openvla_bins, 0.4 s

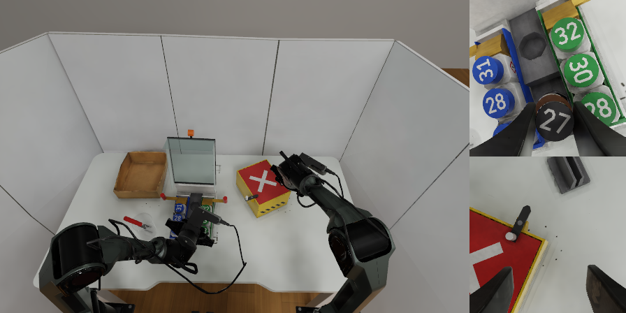R 205 101 878, 22 31 92, 77 52 -36, 59. L -144 240 866, -3 -2 100, 89 46 3, 30. Camera 923, 2 -65 -76

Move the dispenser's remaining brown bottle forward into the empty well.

128 128 128 128 128 128 152 128 134 137 128 128 128 0
